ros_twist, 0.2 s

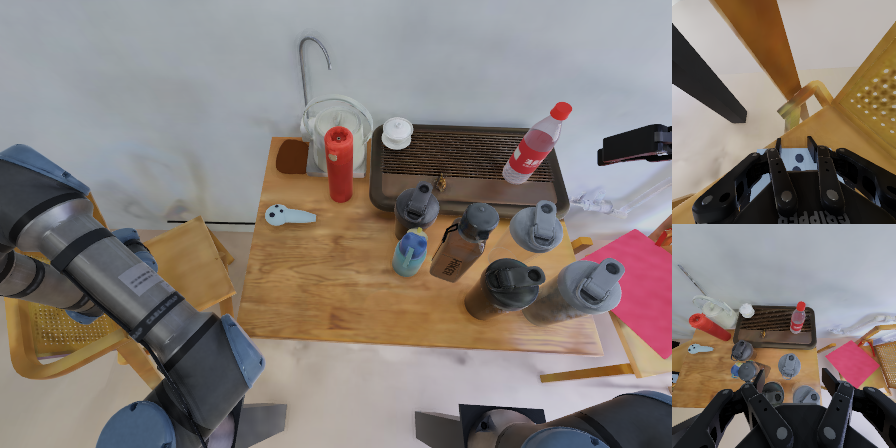R 370 -355 422, 47 0 -88, 3 -100 2, 87. L 264 646 -298, -59 -1 -81, -1 100 0, 45. Camera 81 -1 769, 46 6 -88, 5 -100 -4

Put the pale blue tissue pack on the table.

right_twist: {linear: {x: 0.000, y: 0.000, z: 0.000}, angular: {x: 0.00, y: 0.00, z: 0.00}}
right_gripper: {position: 0.087}
left_twist: {linear: {x: 0.053, y: 0.002, z: -0.005}, angular: {x: 0.01, y: -0.19, z: 0.00}}
left_gripper: {position: 0.045}
